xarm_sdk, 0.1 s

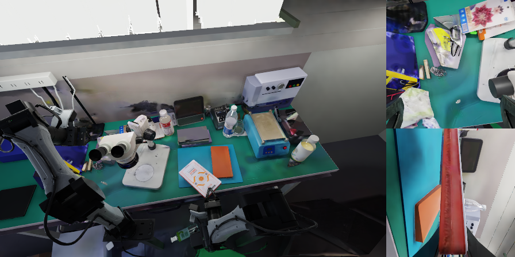R 123 -44 90, 98 8 -16, 15 13 98, 15. L 273 482 315, 49 2 -87, 1 -100 -2, 98. Camera -129 21 862, 62 0 -78, -3 -100 -2
right.set_servo_cartesian([123.4, -43.7, 90.2, 99.4, 6.6, 95.6])
right.set_gripper_position(132)
left.set_servo_cartesian([273.3, 481.6, 315.4, -178.8, -29.2, 0.1])
left.set_gripper_position(849)

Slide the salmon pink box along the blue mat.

right.set_servo_cartesian([132.1, -38.1, 108.0, 101.1, 6.6, 98.7])
right.set_gripper_position(0)
left.set_servo_cartesian([273.2, 481.5, 315.5, -178.8, -29.2, 0.2])
left.set_gripper_position(850)
